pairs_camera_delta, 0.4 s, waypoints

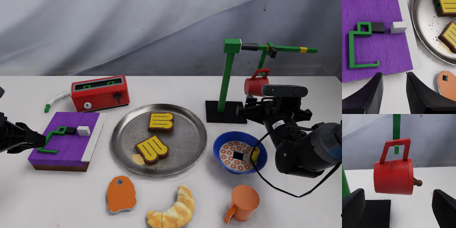R 241 -40 592, 7 -53 84, 100 6 -5, 73. L -280 53 468, 34 22 92, 94 -2 -34, 25. Camera 497, -1 -73 -68

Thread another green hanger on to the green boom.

R: position x=+91 y=+51 z=-31 rotation rx=-21.1 ry=+9.1 rz=+5.0 grip=+1 | L: position x=-38 y=-19 z=+68 rotation rx=-2.9 ry=-14.3 rz=+6.8 grip=+1
